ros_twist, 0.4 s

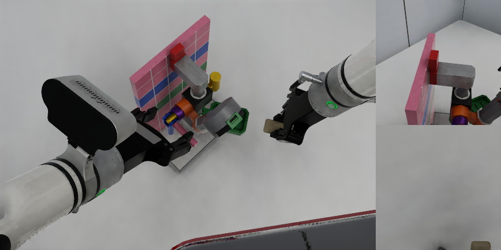R 335 -136 139, 10 26 -96, -92 39 0, 23. L 326 49 233, 48 -57 -67, -72 -69 7, 58. Camera 100 55 831, 35 -6 -93, -16 -99 0

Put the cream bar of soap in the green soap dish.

right_twist: {linear: {x: 0.032, y: 0.077, z: 0.055}, angular: {x: 0.02, y: 0.00, z: -0.01}}
right_gripper: {position: 0.000}
left_twist: {linear: {x: 0.000, y: 0.000, z: 0.000}, angular: {x: 0.00, y: 0.00, z: 0.00}}
left_gripper: {position: 0.059}
